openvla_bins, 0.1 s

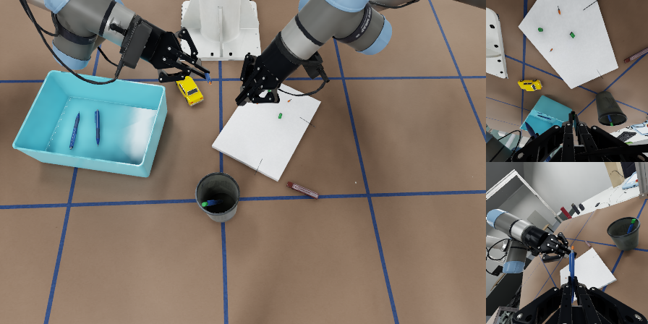R -91 -206 719, 83 36 42, -51 79 34, 9. L -2 -145 728, -59 49 65, 41 87 -28, 8. Camera 802, 5 -41 -91

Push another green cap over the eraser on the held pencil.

128 128 128 128 128 128 1 125 128 123 131 118 119 0
